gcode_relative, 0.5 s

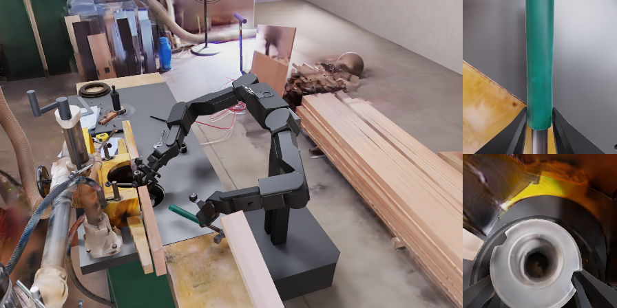R 735 23 66, 72 25 -65, 33 -94 0, 65. L 525 358 55, 22 -33 -92, -81 -59 2, 28. Base. Camera 826 1562 1249, -27 -78 -56, -94 33 0

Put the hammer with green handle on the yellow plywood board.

T1 G91 G1 X-31.9 Y-18.1 Z12.5 A0.1 B-0.3 C-1.1 S66.1
T2 G91 G1 X3.4 Y53.0 Z-4.8 A-0.4 B-0.1 C7.4 S0.0
M100 (base) 0.0 0.0 0.1
